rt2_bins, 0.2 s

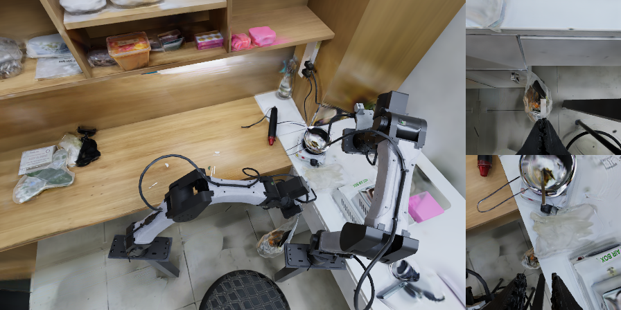R 271 -355 322, 46 1 -89, -2 -100 -3, 20. L 166 -246 63, 16 -55 -82, -94 -34 4, 2. Camera -176 -2 917, 55 0 -84, 4 -100 3

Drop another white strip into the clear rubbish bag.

0 128 128 128 128 128 128 201 127 128 128 128 128 127 255
